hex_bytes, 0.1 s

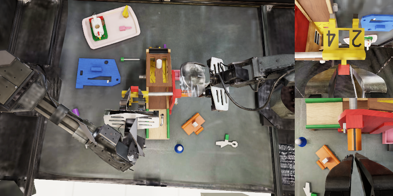R 147 696 195, -49 87 -1, -1 1 100, 0. L -41 673 190, 1 50 87, -100 1 1, 22. Camera 863, 0 97 25, 100 0 0

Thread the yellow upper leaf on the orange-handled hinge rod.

800800800800800800FFF7FB7E27FD800800800BC1
